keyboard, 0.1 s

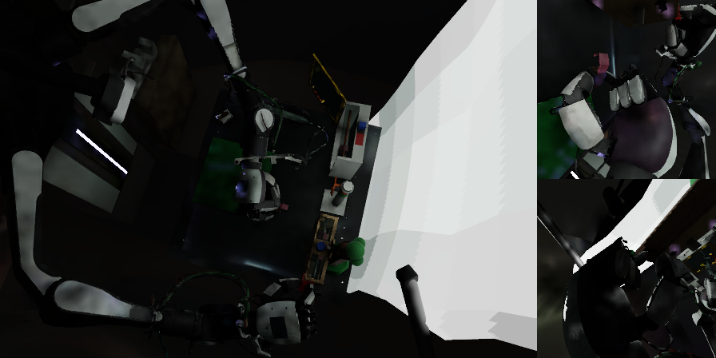R 74 977 15, 51 41 75, -81 52 26, 15, tips 20 92 72, 20 51 75, 16 74 8, 35 72 0, 52 73 -14. L 6 1087 215, 18 94 -28, -29 -22 -93, 22, tips 33 -93 68, 30 -43 69, 21 -72 11, 36 -69 -3, 50 -67 -14. Camera 1162, 0 97 26, 100 0 0

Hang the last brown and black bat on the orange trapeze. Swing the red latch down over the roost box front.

R> f1 w1 k1 l3 x15 L> d9 r3 w1 k1 q1 l4 x22
